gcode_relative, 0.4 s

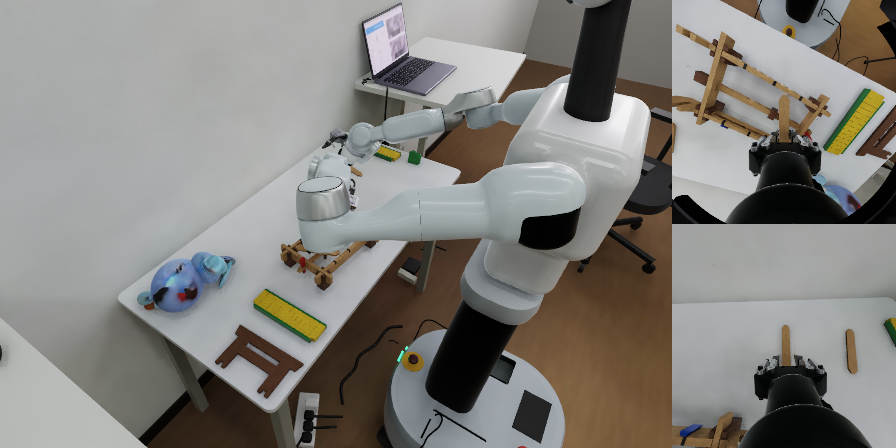R 703 -207 46, 50 -3 -87, -6 -100 0, 38. L 547 112 73, 23 10 -97, -37 93 0, 23. Camera -2 800 962, 41 -62 -67, -84 -55 0

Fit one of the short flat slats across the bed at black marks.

T1 G91 G1 X0.0 Y0.0 Z0.0 A0.0 B0.0 C0.0 S38.3
T2 G91 G1 X-0.2 Y-0.2 Z-10.1 A0.0 B0.0 C-0.7 S0.0
